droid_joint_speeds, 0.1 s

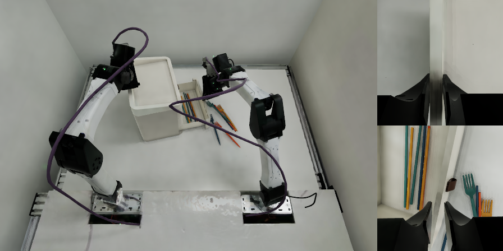R joints 21 129 111 -41 -18 4, 476 -69 97, 34 45 -83, 41 -86 -30, 16. L joints -14 94 96 -50 -20 -20, 415 254 262, 69 18 -70, 25 -97 0, 15. Camera -175 12 950, 50 0 -87, 1 -100 0

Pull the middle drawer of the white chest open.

[-0.11, -0.12, -0.25, 0.40, -0.63, -0.66, 0.82, 0.01, 0.00, 0.00, 0.00, 0.00, 0.00, 1.00]
